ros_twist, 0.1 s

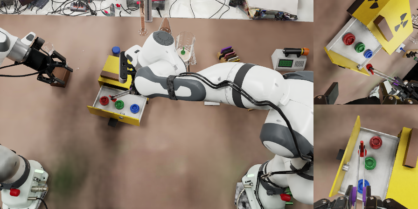R 330 62 246, -1 32 -95, 100 4 1, 22. L 371 341 272, -14 -75 -64, 54 -60 59, 65. Camera -198 -30 1184, 44 -1 -90, 2 -100 2

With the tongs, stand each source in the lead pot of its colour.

right_twist: {linear: {x: -0.003, y: 0.029, z: -0.013}, angular: {x: 0.09, y: 0.00, z: 0.00}}
right_gripper: {position: 0.000}
left_twist: {linear: {x: 0.000, y: 0.000, z: 0.000}, angular: {x: 0.00, y: 0.00, z: 0.00}}
left_gripper: {position: 0.064}
